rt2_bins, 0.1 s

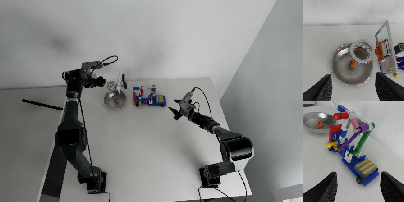R 360 -137 180, 69 61 -39, 71 -67 22, 56. L 445 287 301, 57 -15 -81, -6 -99 14, 56. Camera -187 15 1029, 57 -2 -82, -4 -100 -1

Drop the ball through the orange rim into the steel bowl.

0 128 128 128 128 128 128 101 128 128 128 128 128 127 102
